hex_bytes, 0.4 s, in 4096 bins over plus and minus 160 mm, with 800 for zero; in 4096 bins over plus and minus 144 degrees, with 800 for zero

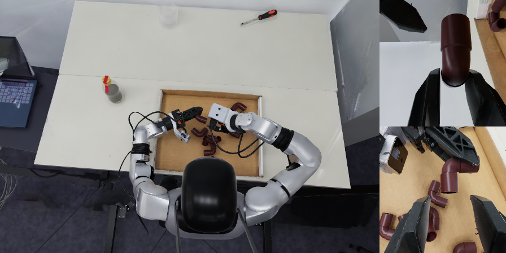R 90 851 306, -61 73 30, 35 -9 93, 38. L 46 882 354, 92 -2 40, -2 99 10, 21. Camera 1003, 2 95 32, 100 -2 0

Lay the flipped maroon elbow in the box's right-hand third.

7DA7D994180580D806890800800800800800800DFF
